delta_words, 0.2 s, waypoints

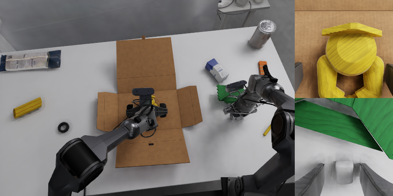R 347 857 329, 0 100 -9, 97 2 26, 43. L -27 851 358, -3 85 53, 100 2 3, 99. Camera 875, -3 90 43, 100 3 0

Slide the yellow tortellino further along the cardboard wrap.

R right 2 down 7 away 1 tipaway 1 tipright 1 open 1 L right 4 up 2 away 3 tipaway 1 tipright 1 open 1
